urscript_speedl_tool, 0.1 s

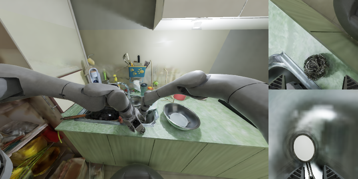R 53 694 501, -12 99 12, 0 -12 99, 26. L 33 468 325, 33 91 24, -78 41 -48, 83. Base. Camera 554, 0 49 87, 100 0 0

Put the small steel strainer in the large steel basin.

speedl(in_tool([-0.006, -0.002, 0.002, 0.00, 0.00, 0.00]), a=5) # right
rq_move(215) # right
speedl(in_tool([0.000, 0.000, 0.000, 0.00, 0.00, 0.00]), a=5) # left
rq_move(75) # left
set_base([0.000, 0.000, 0.00])
